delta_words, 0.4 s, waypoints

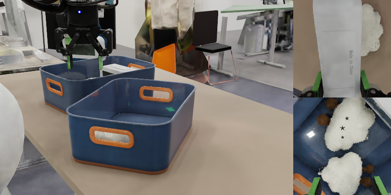R -155 222 961, -1 100 4, 100 1 -3, 69. L -241 204 1269, 3 100 -5, -38 -4 -93, 47. Camera 327, 0 30 95, 100 -1 0

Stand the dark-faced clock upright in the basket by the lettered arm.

R right 25 up 64 near 71 tipaway 16 cw 1 tipleft 11 open 5 L right 28 up 46 near 87 tipnear 22 ccw 1 tipright 13 close 39
